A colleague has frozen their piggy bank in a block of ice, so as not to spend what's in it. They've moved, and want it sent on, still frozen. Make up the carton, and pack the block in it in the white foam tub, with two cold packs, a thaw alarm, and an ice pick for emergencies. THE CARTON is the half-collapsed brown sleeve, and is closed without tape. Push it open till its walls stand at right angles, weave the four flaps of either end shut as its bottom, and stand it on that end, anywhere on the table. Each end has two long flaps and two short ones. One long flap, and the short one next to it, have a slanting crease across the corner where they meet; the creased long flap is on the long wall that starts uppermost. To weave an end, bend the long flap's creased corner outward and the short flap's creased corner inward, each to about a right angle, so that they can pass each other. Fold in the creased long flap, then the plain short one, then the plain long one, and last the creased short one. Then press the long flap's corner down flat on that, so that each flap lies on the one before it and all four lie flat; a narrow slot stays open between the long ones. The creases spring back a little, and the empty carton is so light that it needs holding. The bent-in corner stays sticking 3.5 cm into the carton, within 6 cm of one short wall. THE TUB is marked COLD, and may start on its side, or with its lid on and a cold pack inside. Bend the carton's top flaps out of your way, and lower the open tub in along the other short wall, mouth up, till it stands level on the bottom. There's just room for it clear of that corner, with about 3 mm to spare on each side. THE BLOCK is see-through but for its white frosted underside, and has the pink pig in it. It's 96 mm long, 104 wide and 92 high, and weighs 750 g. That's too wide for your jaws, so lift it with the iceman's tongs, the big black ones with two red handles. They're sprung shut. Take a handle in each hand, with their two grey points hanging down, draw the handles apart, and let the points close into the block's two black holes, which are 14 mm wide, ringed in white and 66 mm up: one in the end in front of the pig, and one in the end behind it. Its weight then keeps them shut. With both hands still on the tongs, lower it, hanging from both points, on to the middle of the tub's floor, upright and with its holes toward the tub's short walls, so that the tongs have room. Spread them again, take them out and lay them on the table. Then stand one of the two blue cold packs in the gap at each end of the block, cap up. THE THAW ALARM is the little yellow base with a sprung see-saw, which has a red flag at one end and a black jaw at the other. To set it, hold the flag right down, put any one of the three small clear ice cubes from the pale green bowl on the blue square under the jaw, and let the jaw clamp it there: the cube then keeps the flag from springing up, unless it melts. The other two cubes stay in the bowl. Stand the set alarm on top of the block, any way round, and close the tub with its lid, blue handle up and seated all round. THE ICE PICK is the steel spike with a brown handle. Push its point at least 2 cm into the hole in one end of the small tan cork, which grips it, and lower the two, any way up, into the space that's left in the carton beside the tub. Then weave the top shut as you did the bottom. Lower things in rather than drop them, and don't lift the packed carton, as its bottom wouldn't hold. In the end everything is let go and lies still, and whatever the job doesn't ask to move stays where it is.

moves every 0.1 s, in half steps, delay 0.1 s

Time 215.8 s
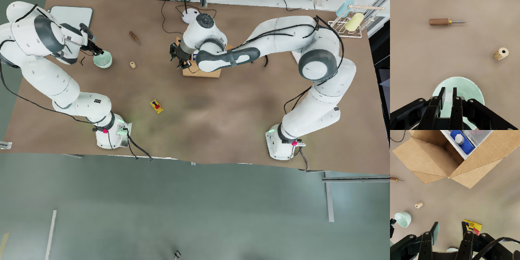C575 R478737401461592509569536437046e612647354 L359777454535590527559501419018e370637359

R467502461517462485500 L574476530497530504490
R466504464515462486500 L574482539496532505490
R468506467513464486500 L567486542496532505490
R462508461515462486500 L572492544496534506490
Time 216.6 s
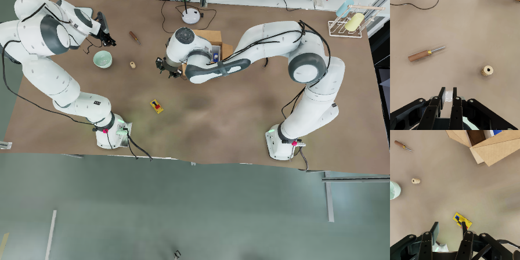C575 R466739386467594512589535470046e602652355 L381771463538592512528502404017e374638362

R473522473512464485500 L569504490496532505490
R472530472512462485500 L575502480497536504490
R473538473512460485500 L579502473498538501490
R477536478512462485500 L573500472498538501490
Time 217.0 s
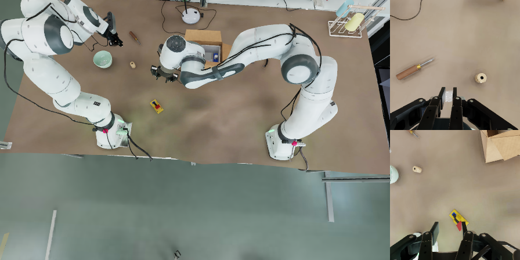C575 R461743381471595513594531488046e597656356 L392772461538592504512500401017e377638363

R477546476512462483500 L576500468498540501490
R477552476513458482500 L579500462499542498490
R478546480512462483500 L569498467499538498490
R477552476512460483500 L560498451499540498490
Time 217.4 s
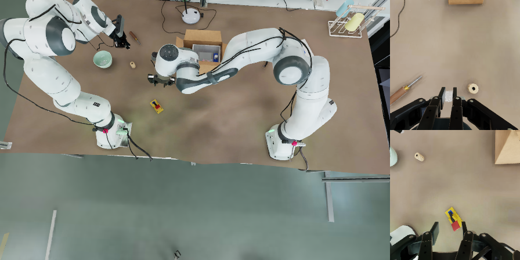C575 R457751377475596513597525506046e591662357 L404772456539592496493499400017e378638363

R477556476513458482500 L552498435498544496490
R481546480512464485500 L539496440500536496490
R478548480512462485500 L529494425500536496490
R478548480512460483500 L521494409502538495490
